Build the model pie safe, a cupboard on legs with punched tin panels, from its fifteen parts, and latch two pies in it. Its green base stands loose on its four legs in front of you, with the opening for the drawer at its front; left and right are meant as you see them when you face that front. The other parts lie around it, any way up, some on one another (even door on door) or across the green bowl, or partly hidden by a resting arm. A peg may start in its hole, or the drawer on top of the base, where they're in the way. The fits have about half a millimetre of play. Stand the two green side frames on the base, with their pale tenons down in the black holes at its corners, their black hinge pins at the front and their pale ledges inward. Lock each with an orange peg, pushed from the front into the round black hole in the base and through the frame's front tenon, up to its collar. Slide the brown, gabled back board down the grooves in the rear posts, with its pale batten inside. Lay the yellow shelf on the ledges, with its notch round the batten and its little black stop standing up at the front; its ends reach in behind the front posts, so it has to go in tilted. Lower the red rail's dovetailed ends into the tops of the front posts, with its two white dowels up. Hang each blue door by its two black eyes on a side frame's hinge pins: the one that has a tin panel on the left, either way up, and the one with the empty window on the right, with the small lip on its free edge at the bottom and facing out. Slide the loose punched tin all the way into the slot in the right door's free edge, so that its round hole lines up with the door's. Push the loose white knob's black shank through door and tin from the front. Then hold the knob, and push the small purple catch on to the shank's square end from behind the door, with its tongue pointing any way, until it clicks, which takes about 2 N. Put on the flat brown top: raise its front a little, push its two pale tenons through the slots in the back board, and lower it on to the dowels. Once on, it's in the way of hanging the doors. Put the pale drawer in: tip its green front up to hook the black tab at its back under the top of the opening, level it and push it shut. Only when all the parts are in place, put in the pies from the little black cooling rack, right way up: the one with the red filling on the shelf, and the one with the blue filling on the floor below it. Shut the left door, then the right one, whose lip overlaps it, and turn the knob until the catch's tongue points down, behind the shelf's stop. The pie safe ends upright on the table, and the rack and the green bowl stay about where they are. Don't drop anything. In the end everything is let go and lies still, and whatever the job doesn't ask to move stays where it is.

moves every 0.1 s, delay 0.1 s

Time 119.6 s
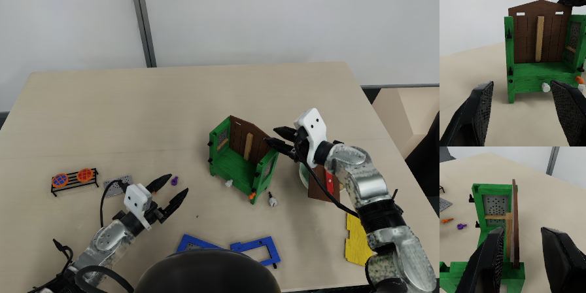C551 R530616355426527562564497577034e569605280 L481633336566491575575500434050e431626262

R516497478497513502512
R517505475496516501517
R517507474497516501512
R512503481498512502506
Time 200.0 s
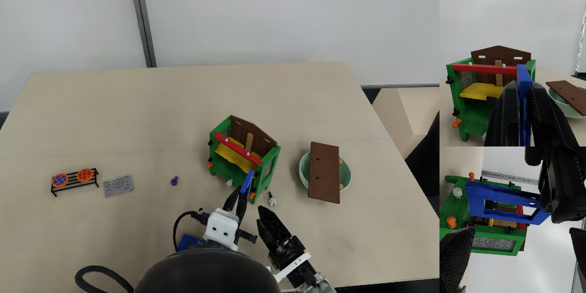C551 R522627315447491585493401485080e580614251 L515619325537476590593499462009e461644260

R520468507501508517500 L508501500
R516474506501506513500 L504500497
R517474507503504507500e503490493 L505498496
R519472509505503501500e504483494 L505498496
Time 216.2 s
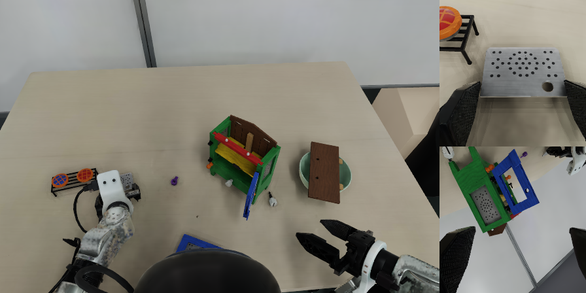C551 R543620305433538563427455449080e581596232 L438661348471550581594498535072e441633266

L515485491499505481490
L519486488499506479490
L525485485500507478490
L527484483500507478490
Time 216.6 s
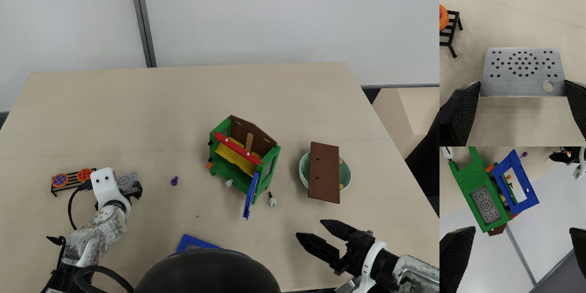C551 R543620305433538563427455449080e581596232 L444656344488555582593478529072e438633263

L530484482500507478490
L532485482500507478490
L534486481500507477490
L535486480500507477490
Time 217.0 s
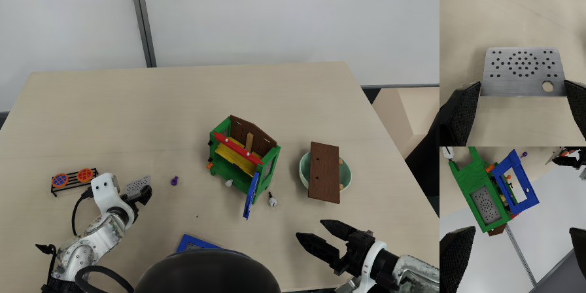C551 R543620305433538563427455449080e581596232 L455651338509555583587455521072e438635259

L536486479499507477490
L537487479499507478490
L524491486500505485490e512510492
L524492486500505485490e514511492
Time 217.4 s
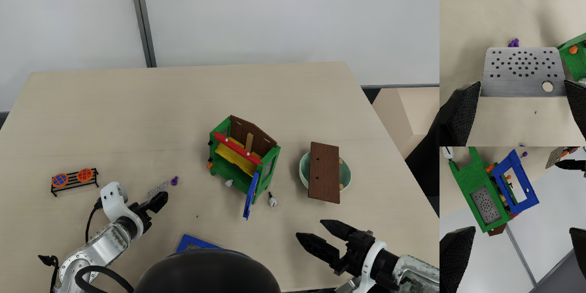C551 R543620305433538563427455449080e581596232 L467647332529550582574435514072e440638255

L528492482499506484490
L522494485499505487490
L525492485499505486490
L530492482499506483490
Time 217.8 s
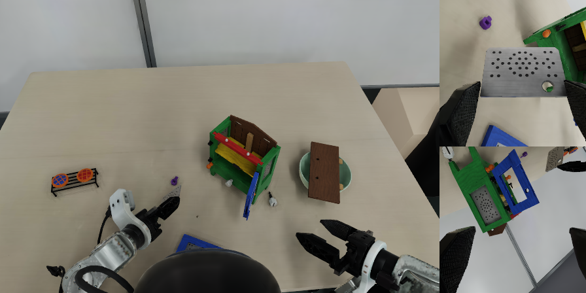C551 R543620305433538563427455449080e581596232 L475645327540544580564424510072e445641252

L526494485499505485490
L528493484499506485490e518508490
L532492481499507482490e522509488
L526494484499506486490
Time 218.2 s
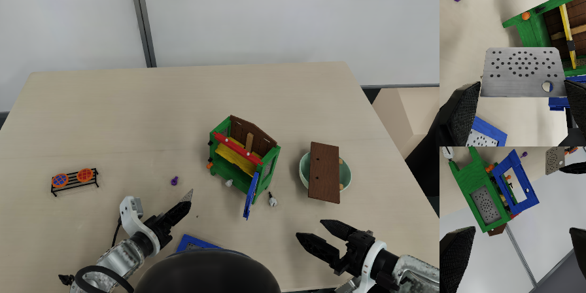C551 R543620305433538563427455449080e581596232 L484642323551536578550414507072e450644249

L526493484500506486490
L533492481500508482490
L527494484499507486490
L528494485499507486490
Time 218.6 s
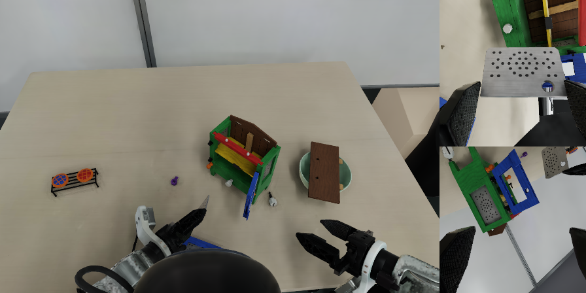C551 R543620305433538563427455449080e581596232 L493640318561526575534406505072e456646245

L530493484499507484490
L527495485499506486490
L523497488499506488490
L523496488499506488490e518501493
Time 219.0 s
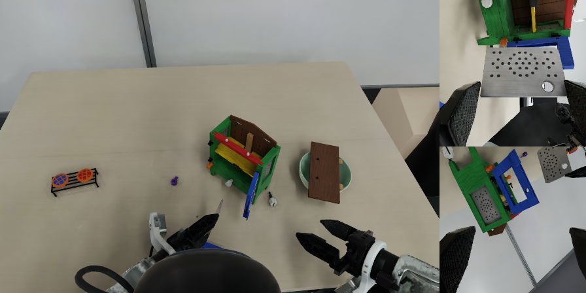C551 R543620305433538563427455449080e581596232 L501638315568516571520402502072e461646242

L523496488499506487490e519500493
L519497490499505489490
Re500500501 L512500493499504494490e502500496
L512499494499503495490
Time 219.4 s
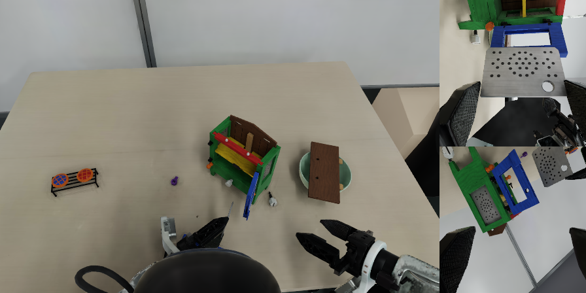C551 R543620305433538563427455449080e581596232 L506637313572507569509400502072e466646240

L513498494499503495490
Re500500501 L510499495499503495490e501500498
L511498495499503495490
Re500500501 L509499495499503496490e499500499
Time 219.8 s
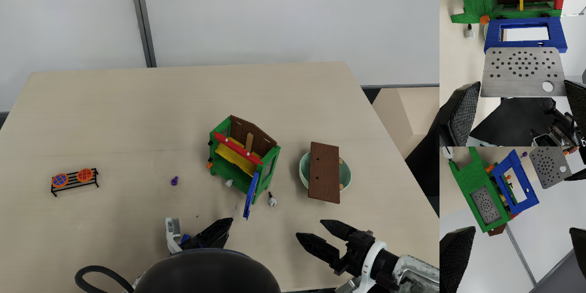C551 R543620305433538563427455449080e581596232 L508636312574505568506400501072e466646240

L510498496499503496490
L512498495499503495490
Re500500501 L510497496499502495490e501500499
L511497495499503495490
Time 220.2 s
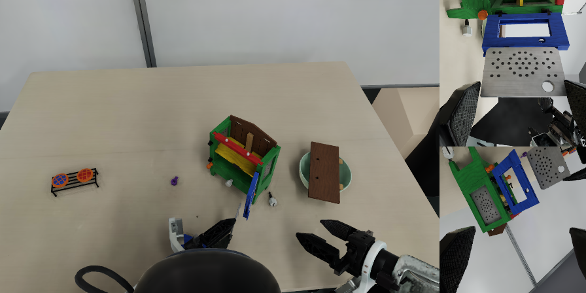C551 R543620305433538563427455449080e581596232 L510636312574503567503400501072e466646240

L509498495499503496490
L508498496499502497490
L506497496499502497490
L505498496499502498490
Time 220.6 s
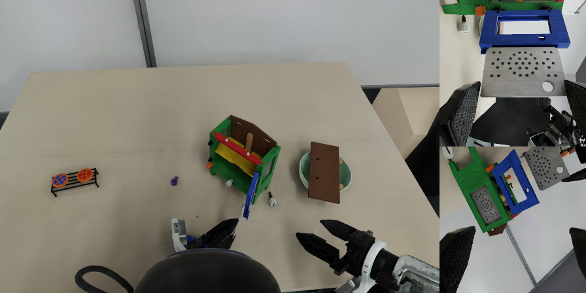C551 R543620305433538563427455449080e581596232 L511636312575502566501400501072e466646240

L505498496499502498490
L505497496499502497490
L505497496500502497490
L503498497
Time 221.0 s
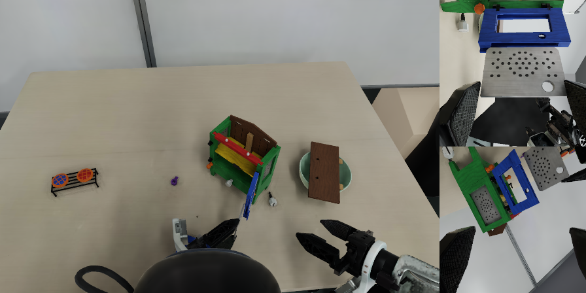C551 R543620305433538563427455449080e581596232 L512636312575502566501400502072e466646240

L502499498
hold
hold
hold
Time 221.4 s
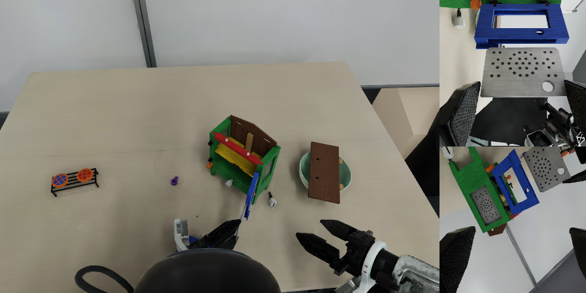C551 R543620305433538563427455449080e581596232 L513636311576500565499400502072e466646240

hold
L501500500
Re500499501 Le499500499
L502501500500499500490
L502501502
L502502505
L501501506
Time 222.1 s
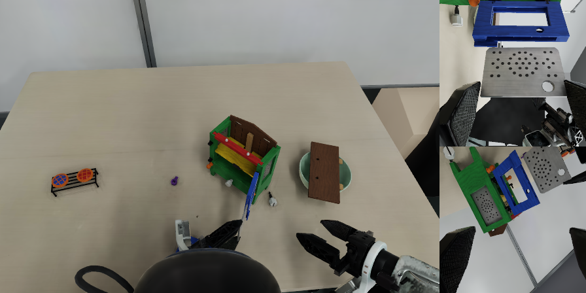C551 R543621305433538563427454450080e581596232 L514636311576500565498400502072e467646240

L501500506
L501500504
L500501503
L500501502
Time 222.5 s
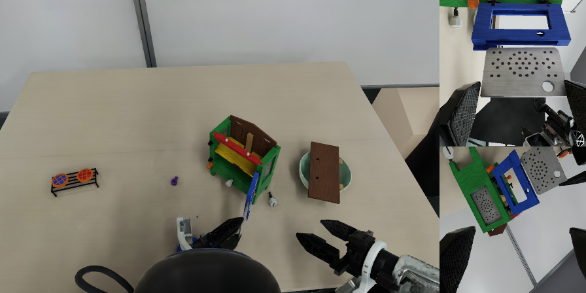C551 R543621305433538563427455449080e581596232 L514635312576499565498400502072e467647241

hold
hold
hold
hold
hold
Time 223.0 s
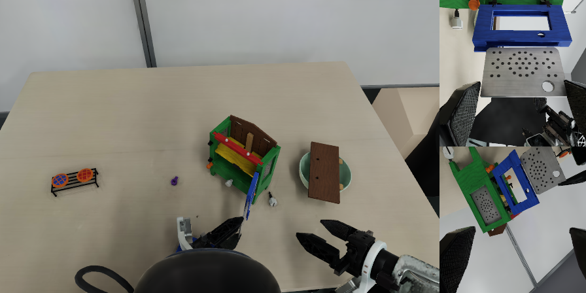C551 R543621305433538563427455449080e581596232 L514636312576500565498400502072e467647241

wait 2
L500500501
L500500502
L500500503
L500500504
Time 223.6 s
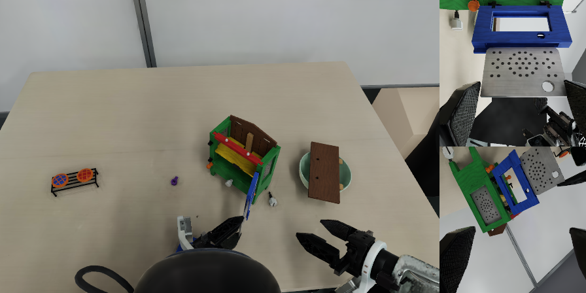C551 R543621305433538563427455449080e581596232 L514636313576500565499400501072e467647242

L500501504
L500501504
L501501506
L502500507
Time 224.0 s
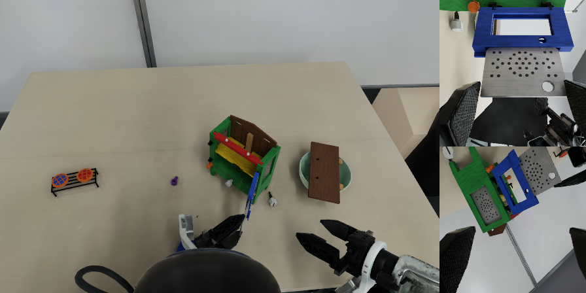C551 R543621305433538563427455449080e581596232 L515636314576500565499400502072e467647243

L501500506
L501500506
L502500508
L501500507
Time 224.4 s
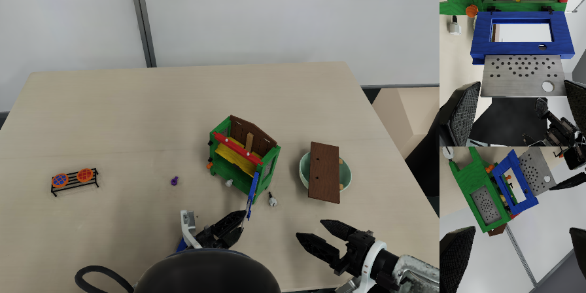C551 R543621305433538563427455449080e581596232 L516636316576500565499400501072e468647246

L501501507
L501501508
L501500506
L501500507
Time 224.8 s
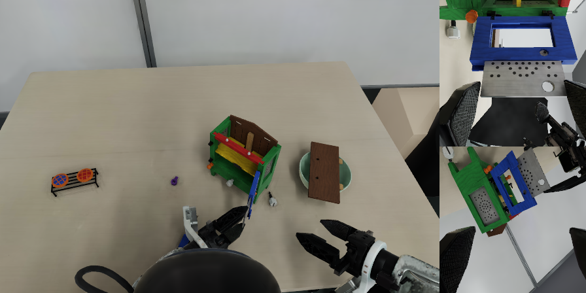C551 R543621305433538563427455449080e581596232 L516636318576500565499400502072e468647248

L501500508
L501500507
L500500504
hold
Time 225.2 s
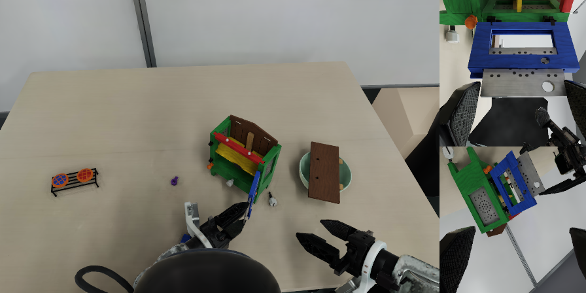C551 R543621305433538563427455449080e581596232 L517636321576500565499400502072e468646250

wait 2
L500500501
L501500501501499500490
L501500502
L502500503
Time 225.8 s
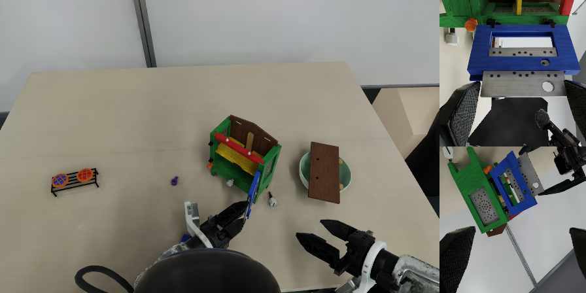C551 R543621305433538563427455449080e581596232 L517636321575500566499400501072e469646250

L501500503
hold
hold
hold
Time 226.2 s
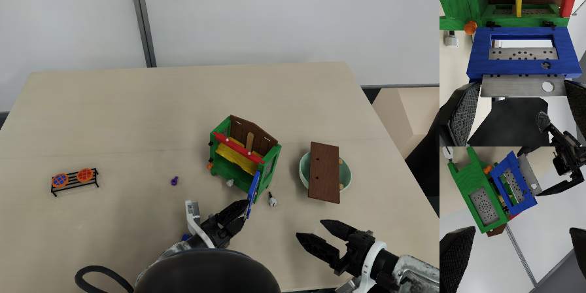C551 R543621305433538563427455449080e581596232 L517636322575500566499400501072e469646251

hold
L500500500500500500514
L500500500500500500511
L500500500500500500510
hold
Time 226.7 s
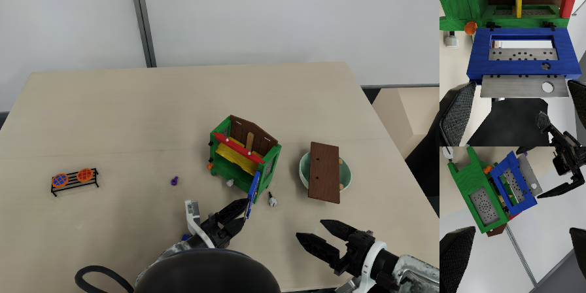C551 R543621305433538563427455449080e581596232 L517636322575500566499400501080e469646251

hold
hold
hold
R489506492499500501478 L496500497
R478512484498501502478 L493500495
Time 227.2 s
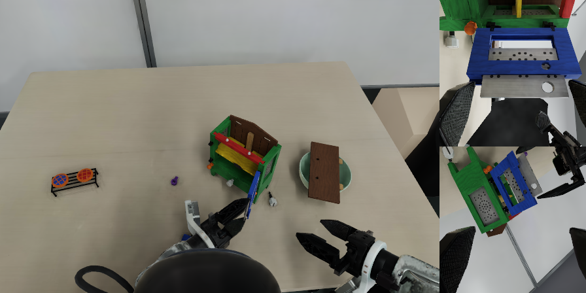C551 R543621305433538563427455450076e581596231 L517636322575500566499400501081e469646251

R473515480497500503488 L491500493
R473514486494502508487 L487499490
R475514493490504512488 L484499487e498501485
R476514499487506517482 L484498487504500502500e497501486
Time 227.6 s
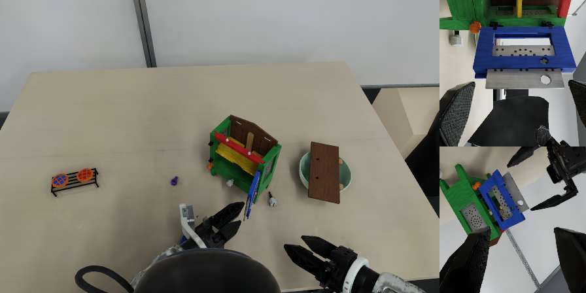C551 R535625300432537563428448454051e580598229 L514636320575500566500400501081e467647248

R477513502486506518487 L486498489508500505500
R479513505485506518488 L486499491512501509500
R480514506484506518494 L485500492514501511500
R481514508484507518500 L484500492516501513500
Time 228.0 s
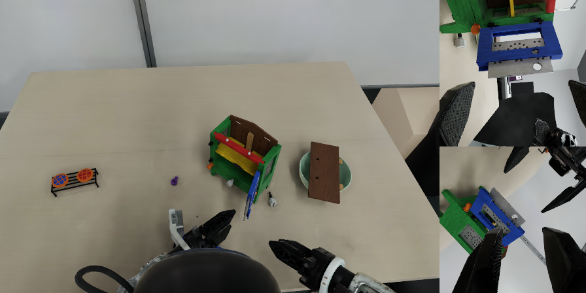C551 R527628302429533563438429467032e582601234 L509635316576498566506401491081e464647245

R483515510483508518500 L483500493517500513500
R483516511483507518500 L483500494517501513500
R483517512483506518500 L483500495517501514500
R483518513483506518500 L483500496517501514500
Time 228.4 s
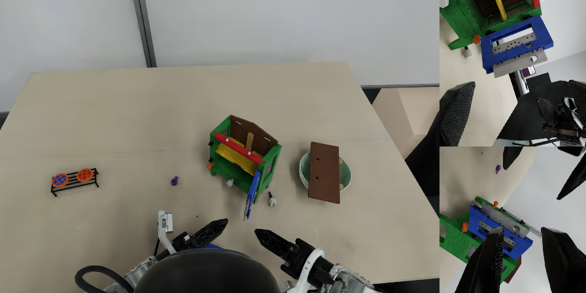C551 R521631307428527564453413484031e582607242 L504635313577497564521407470081e458646244

R483517515483505517500 L483500496518500514500
R483515517485504514500 L483500497518500513500
R482514519487503512500 L483500498518500514500
R489510514492501507500 L482500499518500514500
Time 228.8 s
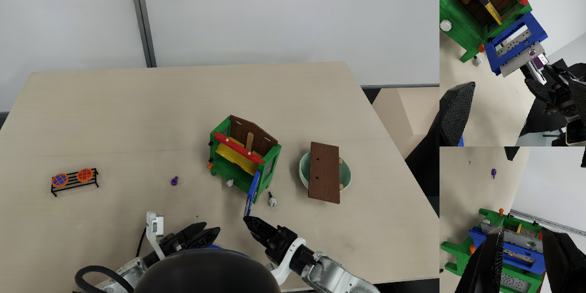C551 R515634315428523565471404502031e579618249 L499634312579496561534420451081e451644242

R496507509495500502500 L482500499518499514500
R499503505 L482500500518499514500
R498499505 L482499500518499514500
R499499505 L482500500518500514500
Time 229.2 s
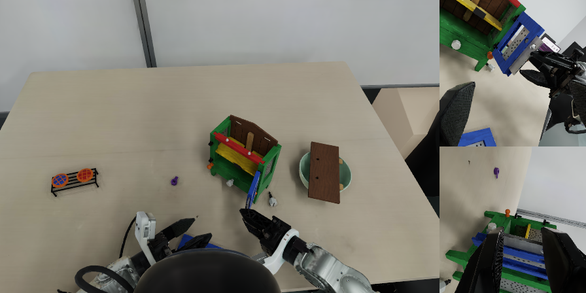C551 R515637319428525565475404509031e577621253 L494634311581497559545439435081e446642241

R499499505 L482500500519500514500
R499498506 L482500501519499514500
R498497506 L482501501518499514500
R497497503 L486501501512499510500
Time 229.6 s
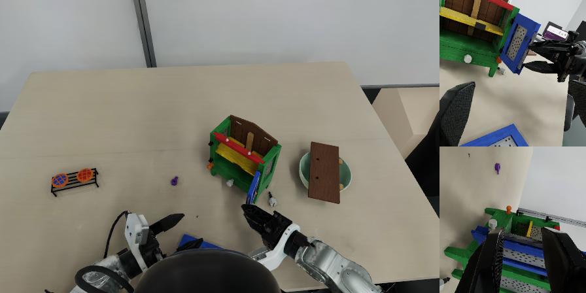C551 R515637321428525565475404509031e576621254 L489634310582497557552463423081e443640240

R499497504 L487501501510498510500
R500497506 L487501501511498510500
R501497506 L487501501511499510500
R500497504 L487501502512499510500
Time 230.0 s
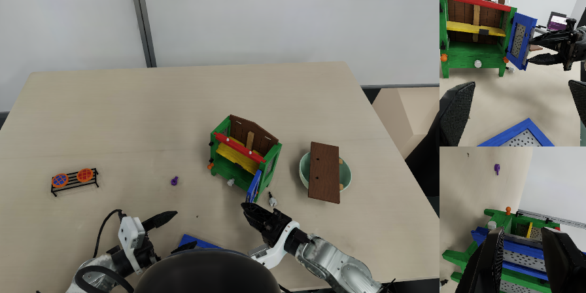C551 R515637322427525564475404509031e576621256 L487633310583498556554480419081e441639239

R498497502 L487502502512499510500
R498497502 L487502502512498510500
R499497502 L489502501507498507500
R499497502 L492502501503498504500
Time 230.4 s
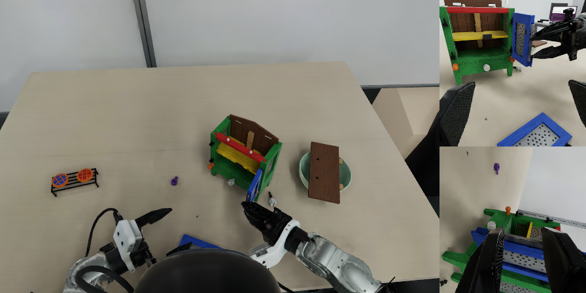C551 R515637323427525564475404509031e576621256 L484633310583498555555496417081e440639239

R499497501 L494501501501498503500
R499498501 L494502501
L494501501
R498499498 L494501501
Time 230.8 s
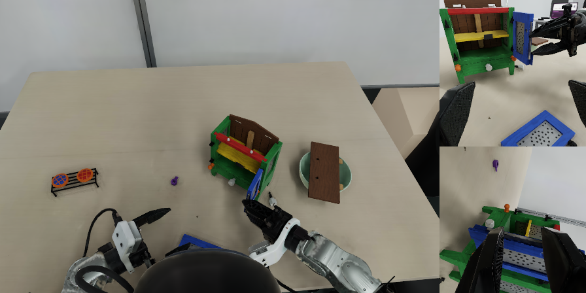C551 R516637324428525565475404509031e576621256 L484633310583499555555498417081e440638239

R498500498 L496500501
R498500498 L498500501
hold
hold
